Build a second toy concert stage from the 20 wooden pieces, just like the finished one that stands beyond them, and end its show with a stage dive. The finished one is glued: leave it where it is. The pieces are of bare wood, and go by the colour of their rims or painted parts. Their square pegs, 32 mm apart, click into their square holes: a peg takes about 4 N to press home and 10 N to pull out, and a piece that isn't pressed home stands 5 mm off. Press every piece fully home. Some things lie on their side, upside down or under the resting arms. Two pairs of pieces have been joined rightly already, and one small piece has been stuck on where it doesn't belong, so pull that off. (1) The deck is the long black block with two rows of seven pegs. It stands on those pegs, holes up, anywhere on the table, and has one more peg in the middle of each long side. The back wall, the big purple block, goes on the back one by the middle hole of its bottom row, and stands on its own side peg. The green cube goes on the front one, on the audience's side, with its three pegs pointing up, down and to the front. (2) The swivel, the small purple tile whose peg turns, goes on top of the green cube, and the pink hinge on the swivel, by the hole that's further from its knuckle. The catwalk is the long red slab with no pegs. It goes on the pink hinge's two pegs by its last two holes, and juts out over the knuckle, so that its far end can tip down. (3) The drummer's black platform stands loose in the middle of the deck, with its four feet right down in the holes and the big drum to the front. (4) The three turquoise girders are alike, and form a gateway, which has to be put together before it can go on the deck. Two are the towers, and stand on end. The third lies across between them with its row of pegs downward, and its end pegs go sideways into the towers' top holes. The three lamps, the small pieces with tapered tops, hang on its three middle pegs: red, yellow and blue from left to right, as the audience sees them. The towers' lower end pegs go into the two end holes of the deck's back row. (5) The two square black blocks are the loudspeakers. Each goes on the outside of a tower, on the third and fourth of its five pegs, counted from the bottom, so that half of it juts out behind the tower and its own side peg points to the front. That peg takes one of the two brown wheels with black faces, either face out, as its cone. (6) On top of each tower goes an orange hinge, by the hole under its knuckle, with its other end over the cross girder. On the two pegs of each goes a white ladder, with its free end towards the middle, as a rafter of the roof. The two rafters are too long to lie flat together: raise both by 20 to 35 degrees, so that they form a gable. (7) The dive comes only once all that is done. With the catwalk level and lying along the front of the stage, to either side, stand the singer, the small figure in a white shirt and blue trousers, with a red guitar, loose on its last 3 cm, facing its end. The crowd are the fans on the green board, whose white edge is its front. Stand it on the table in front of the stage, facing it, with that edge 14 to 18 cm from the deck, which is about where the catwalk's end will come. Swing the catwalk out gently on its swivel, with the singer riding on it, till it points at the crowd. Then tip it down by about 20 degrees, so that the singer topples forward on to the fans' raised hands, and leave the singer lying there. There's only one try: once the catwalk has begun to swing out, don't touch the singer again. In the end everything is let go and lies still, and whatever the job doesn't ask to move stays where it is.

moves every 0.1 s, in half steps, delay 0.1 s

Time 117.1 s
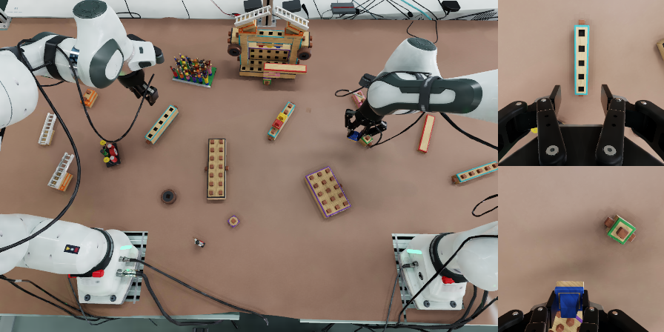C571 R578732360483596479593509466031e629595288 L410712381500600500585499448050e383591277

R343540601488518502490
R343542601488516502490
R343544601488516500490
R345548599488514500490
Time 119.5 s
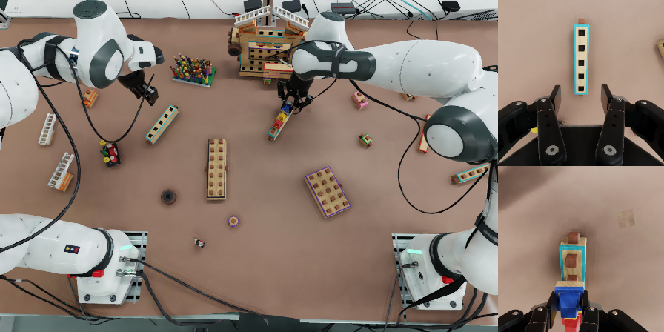C571 R527745392475594475585509448031e604626321 L410712381500600500586499448050e383591277

R504496494
R504496494
R506496494
R506496494
R506496494
R506496494
R504498494
R504500496
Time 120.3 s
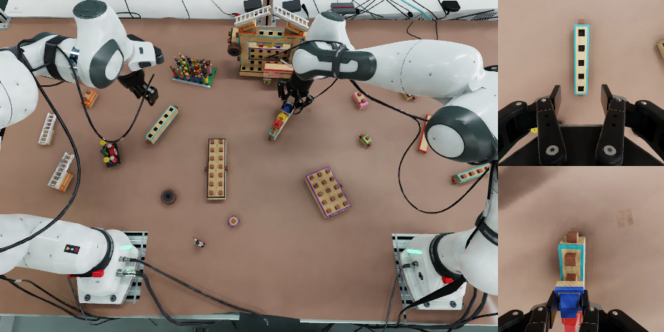C571 R528745391475594475585509448031e604626321 L410712381500600500586499448050e383591277

hold
hold
hold
R498502504
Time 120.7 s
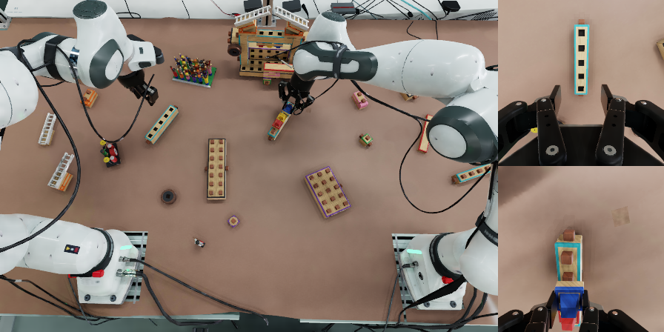C571 R528745391475594475585509448031e605625320 L410712381500600500586499448050e383591277

R498500504
R498506504
R500512506
R500518506
R502522508
R500524508
R498524508
R496522508
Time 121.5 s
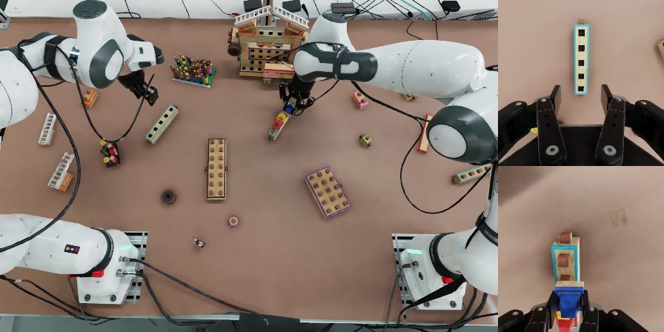C571 R529746390476594475585508448031e605625320 L410712381500600500586499448050e383591277

R494522508
R494520510
R492520510
R492518510
R492518510
R492518510
R492518510
R492516510
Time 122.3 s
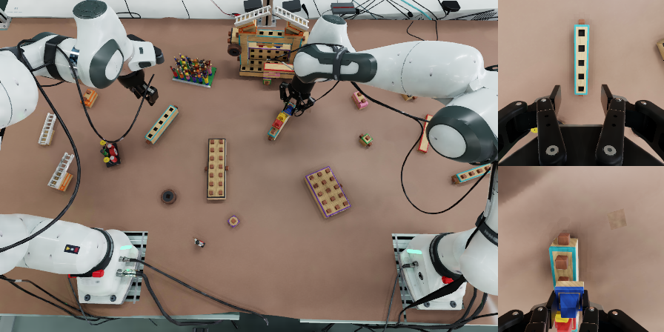C571 R530747390476594476585508448031e604626320 L410712381500600500586499448050e383591277

R492512508
R492506508
R492506506
R494506506
